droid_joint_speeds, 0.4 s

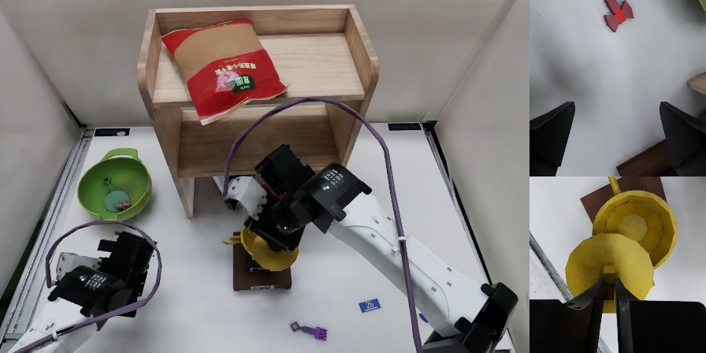R joints 43 104 107 -71 -14 -22, 264 -21 208, 11 42 -90, 92 -38 -6, 10. L joints -20 62 43 -53 -31 -99, 232 283 103, 43 40 -81, 90 -19 39, 88. Camera 0 11 831, 56 -2 -83, -1 -100 2

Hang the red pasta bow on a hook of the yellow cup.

[0.00, 0.02, 0.01, 0.00, 0.01, 0.00, 1.00, 1.23, 1.03, 0.62, -0.13, 0.74, 0.21, 0.00]
